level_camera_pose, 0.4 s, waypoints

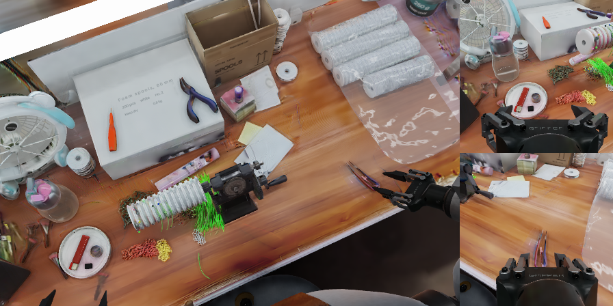R 357 972 286, -54 71 45, 63 0 77, 43. L -299 902 39, 2 64 77, 100 0 -2, 101. Camera 1018, 0 94 35, 100 0 0
R589743322446571545563500577043 L425726260502564577600500498101

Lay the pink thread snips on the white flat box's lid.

R585751326447571546566500575040
